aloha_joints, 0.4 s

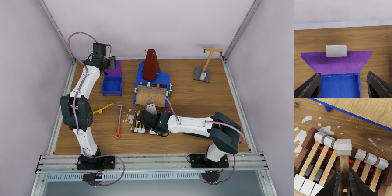R joints 66 95 59 -27 26 43, 223 11 90, 56 19 -80, 28 -96 -2, 9. L joints -7 111 100 -34 -2 -4, 535 246 215, 71 -6 -70, -6 -100 3, 55. Camera -146 26 968, 50 0 -87, -1 -100 -1
[-0.117, 1.931, 1.751, -0.592, -0.027, -0.061, 0.61, 1.149, 1.667, 1.028, -0.464, 0.451, 0.758, 0.10]

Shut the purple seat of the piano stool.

[-0.109, 1.948, 1.755, -0.537, -0.056, -0.050, 0.62, 1.172, 1.860, 1.246, -0.729, 0.546, 1.155, 0.00]
